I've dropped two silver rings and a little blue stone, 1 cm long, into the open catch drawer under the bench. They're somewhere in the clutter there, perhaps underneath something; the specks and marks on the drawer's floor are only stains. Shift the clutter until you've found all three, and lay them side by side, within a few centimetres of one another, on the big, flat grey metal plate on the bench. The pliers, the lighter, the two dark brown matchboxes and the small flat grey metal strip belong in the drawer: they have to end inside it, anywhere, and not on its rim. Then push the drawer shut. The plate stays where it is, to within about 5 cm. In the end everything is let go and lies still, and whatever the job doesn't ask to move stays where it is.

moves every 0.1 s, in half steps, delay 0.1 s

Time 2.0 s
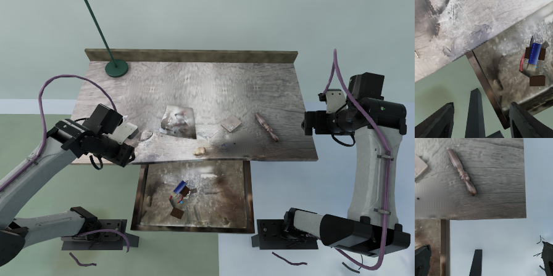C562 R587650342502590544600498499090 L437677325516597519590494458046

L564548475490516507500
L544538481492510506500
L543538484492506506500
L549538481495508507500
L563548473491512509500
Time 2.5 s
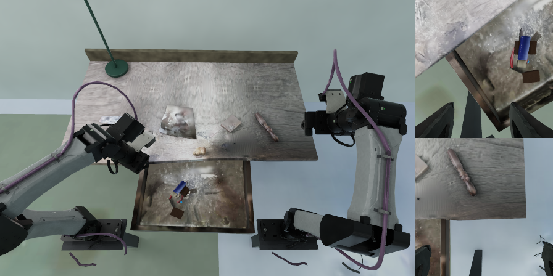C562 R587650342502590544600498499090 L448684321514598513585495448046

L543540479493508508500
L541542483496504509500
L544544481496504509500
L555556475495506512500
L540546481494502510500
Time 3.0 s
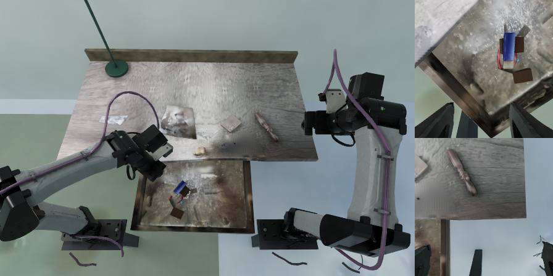C562 R587650342502590544600498499090 L459693317510599508580496440046

L536546487496500509500
L537550489498498508500
L546564484497500511500
L535548488498500510500
L528552494500496509500
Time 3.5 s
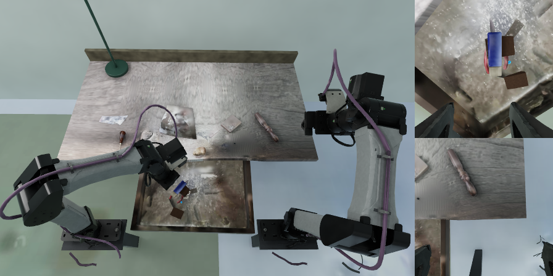C562 R587650342502590544600498499090 L468706313504600503578499437046

L526556498502492508500
L528568497500492509500
L518552495500494509500
L508544498499492507500
L503538501501492506500
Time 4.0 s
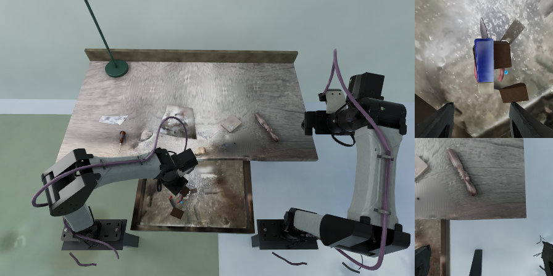C562 R587650342502590544600498499090 L473718311500600502579501438046

L497544499500492509500
L494544497498494510500
L490532494500496509500
L490526494499496507500
L489524492499498507500
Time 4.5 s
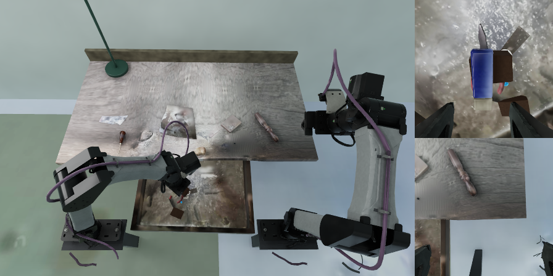C562 R587650342502590544600498499090 L475724312499600503580502440046

L487526493499498507500
L485528492498498508500
L486528491498498508500
L486526491498498508500
L485522492498498508500
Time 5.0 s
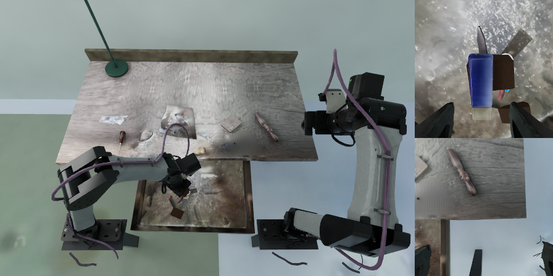C562 R587650342502590544600498499090 L475727312500600503580502440046

L485514492498498508500
L486510491499498507500
L484510491498498508500
L484510491498498510500
L484508491498498510500
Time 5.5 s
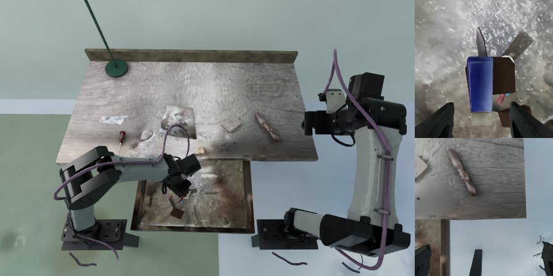C562 R587650342502590544600498499090 L475729312500600503580502441046

L484508491498498510500
L484508491498498508500
L484508491498498508500
L484508491498498508500
L484508491498498510500
L484508491498498510500
L484508491498498508500
L482506492498498508500
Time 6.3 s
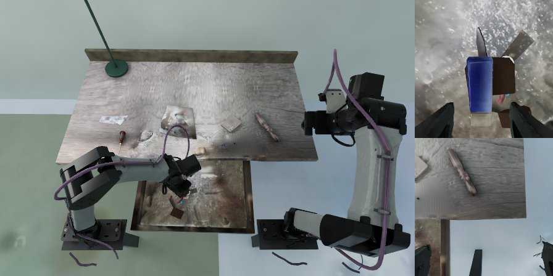C562 R587650342502590544600498499090 L475729312500600504581502441046

L482506492498500508500
L485506492498500508500
L486504494498500508500
L486504494498500508500
L486504494498500508500
L486504494498500508500
L486504494498500508500
L488504495498500505500
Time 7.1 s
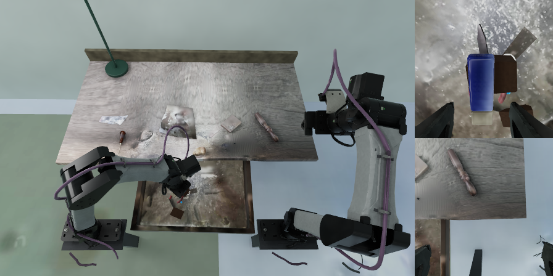C562 R587650342502590544600498499090 L474729312498600503581503441046

L494502497
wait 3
L497510495497500504500
L495518491495500503500
L495522491493498504500
L499516494
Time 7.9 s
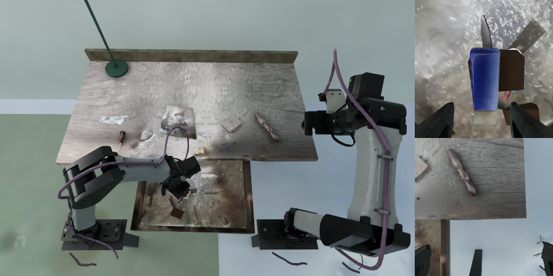C562 R587650342502590544600498499090 L473731311495600502580505441046

L503514494
L505514497
L508516498496498497500
L507520496
L507516496
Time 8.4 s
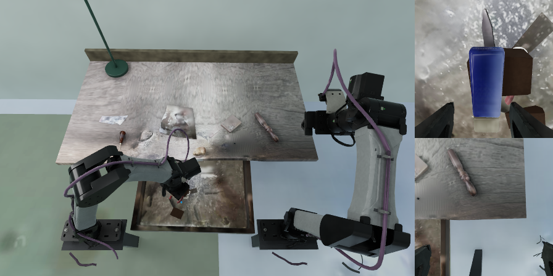C562 R587650342502590544600498499090 L472734310493600500580506441046

L509508500
L509504500
L508502498
L506502499
L505502497
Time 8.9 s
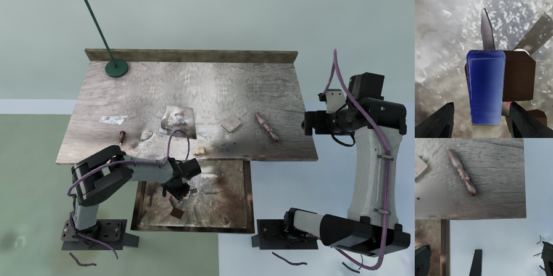C562 R587650342502590544600498499090 L472736310493600500580506441046

L505502497
L505502497
L505502497
L505502497
L504502498
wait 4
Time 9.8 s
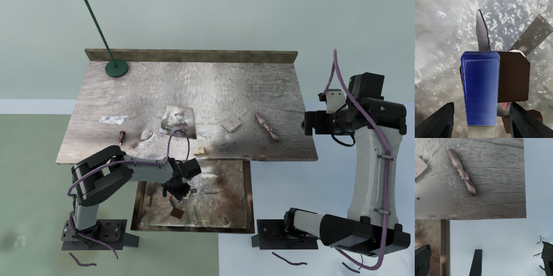C562 R587650342502590544600498499090 L473736310494600499581504441046

hold
L500502500501500502495
L500500500501502502495
L500500500501500502490
L499500503501500502490
L499500503501500502490
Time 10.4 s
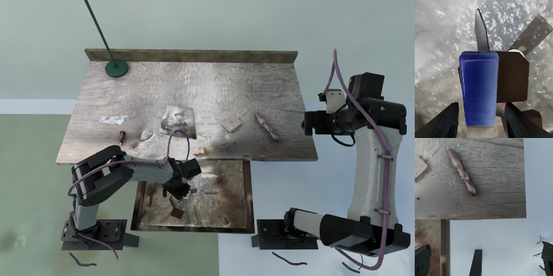C562 R587650342502590544600498499090 L473736310495600498581503441036

L497500504501500502490
L497500504501500502490
L497500504501502502490
L499500503501502502490
L499500503501502502495
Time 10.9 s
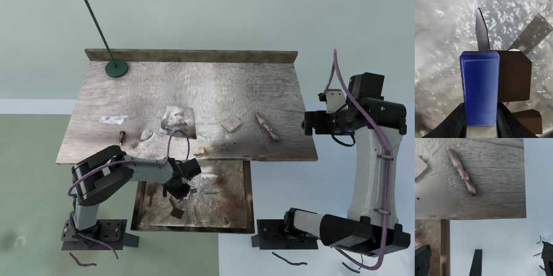C562 R587650342502590544600498499090 L473736310495600498581503441023

L501500502501502502495
L505488504504502498495
L511478508506502494505
L498456513506502494500
L482434517506500494500
L454438520505518497500
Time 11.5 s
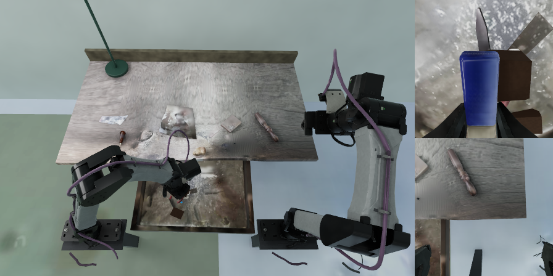C562 R587650342502590544600498499090 L473735310495600498581503441023

L432452525504534500500
L413480524502548504500
L410496523500556504500
L441494520503546501500
L463506524505550497500
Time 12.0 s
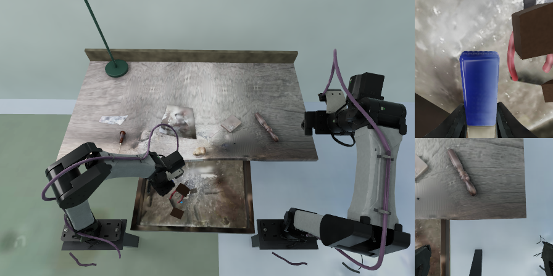C562 R587650342502590544600498499090 L457732312492600496571503430023

L476514527508550494500
L479516525508544494500
L488522524508542494500
L501524522508542494500
L505528518507540496500
